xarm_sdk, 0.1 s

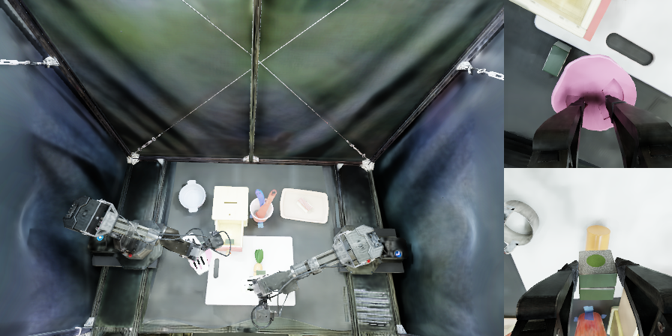R -146 -49 112, 8 0 -100, -4 100 0, 34. L -54 199 86, 4 -8 -100, -87 -49 1, 22. Camera -212 11 1236, 44 -1 -90, 2 -100 2
right.set_servo_cartesian([-145.9, -48.5, 111.5, -179.9, 4.3, -178.0])
right.set_gripper_position(471)
left.set_servo_cartesian([-54.1, 198.7, 85.9, 179.5, -5.3, -60.4])
left.set_gripper_position(303)

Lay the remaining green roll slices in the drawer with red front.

right.set_servo_cartesian([-122.1, -27.3, 127.7, -180.0, 3.8, -178.8])
right.set_gripper_position(301)
left.set_servo_cartesian([-16.7, 220.6, 87.8, 180.7, -4.3, -55.2])
left.set_gripper_position(149)
